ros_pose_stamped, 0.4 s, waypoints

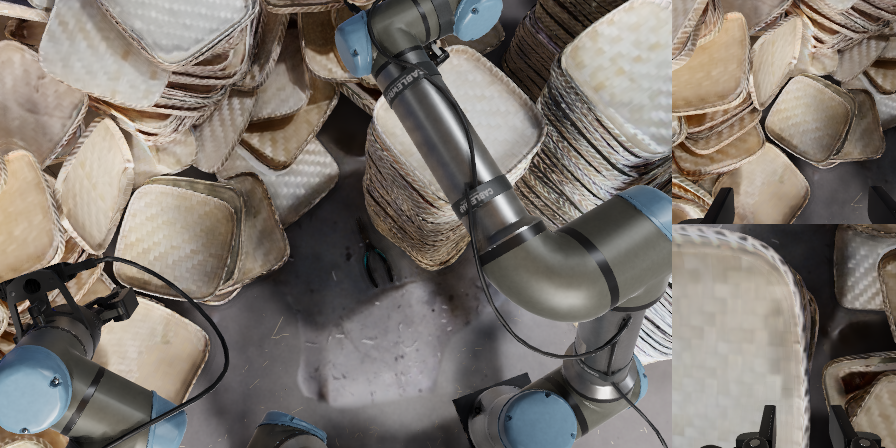R 642 -275 502, -14 1 -99, 91 39 -13, 38. L 382 329 627, 48 2 -88, 2 -100 -1, 87. Camera 116 53 1541, 27 -10 -96, -33 -94 0
right_pose: {position: {x: 0.6423, y: -0.2746, z: 0.5019}, orientation: {x: -0.553, y: -0.830, z: 0.034, w: 0.062}}
right_gripper: {position: 0.0380}
left_pose: {position: {x: 0.3822, y: 0.3290, z: 0.6273}, orientation: {x: -0.968, y: -0.009, z: -0.249, w: 0.007}}
left_gripper: {position: 0.0873}

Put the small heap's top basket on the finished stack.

right_pose: {position: {x: 0.6366, y: -0.2462, z: 0.5521}, orientation: {x: -0.552, y: -0.831, z: 0.034, w: 0.063}}
right_gripper: {position: 0.0385}
left_pose: {position: {x: 0.4077, y: 0.3298, z: 0.6769}, orientation: {x: -0.969, y: -0.009, z: -0.248, w: 0.007}}
